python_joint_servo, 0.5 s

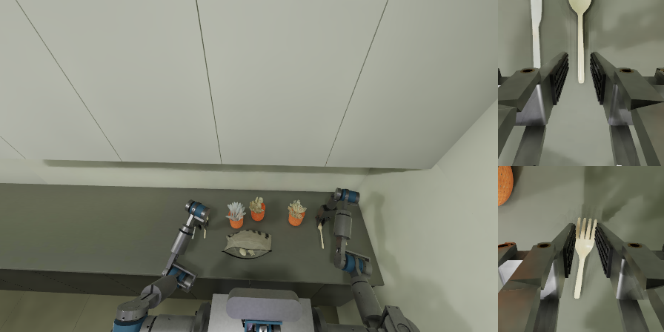R joints 155 -86 -73 -40 -13 102 -24, 603 -382 54, 5 0 -100, 17 -99 0, 21. L joints -119 -93 112 -94 -4 114 -29, 540 341 71, 17 3 -98, 10 -100 -2, 25. Camera -41 18 1283, 67 4 -74, 5 -100 -1
right.servo_j([2.713, -1.493, -1.277, -0.696, -0.222, 1.772, -0.416])
right.gripper.move(0.021)
left.servo_j([-2.081, -1.615, 1.962, -1.647, -0.065, 1.981, -0.502])
left.gripper.move(0.025)

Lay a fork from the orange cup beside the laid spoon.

right.servo_j([2.697, -1.493, -1.269, -0.640, -0.211, 1.675, -0.408])
right.gripper.move(0.019)
left.gripper.move(0.026)
